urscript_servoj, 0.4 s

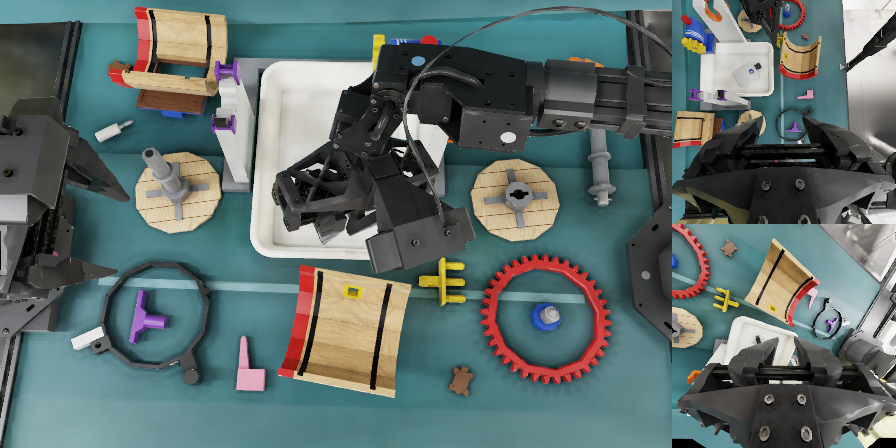R joints -7 17 -11 19 75 -126, 2 9 201, -28 18 -94, -37 88 28, 26. L joints -10 -45 41 5 59 -11, -22 221 258, -1 -59 -81, -100 1 1, 67. Camera -176 0 785, 30 2 -95, 3 -100 -1
servoj([-0.1308, 0.2883, -0.1859, 0.3256, 1.3122, -2.2006]) # right
rq_move(158) # right
servoj([-0.1693, -0.7840, 0.7139, 0.0943, 1.0279, -0.1931]) # left
rq_move(7) # left

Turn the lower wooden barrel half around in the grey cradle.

servoj([0.0603, 0.4145, -0.3329, 0.1689, 1.4164, -2.4256]) # right
rq_move(159) # right
servoj([-0.1667, -0.7719, 0.7233, 0.0908, 1.0252, -0.1801]) # left
rq_move(5) # left
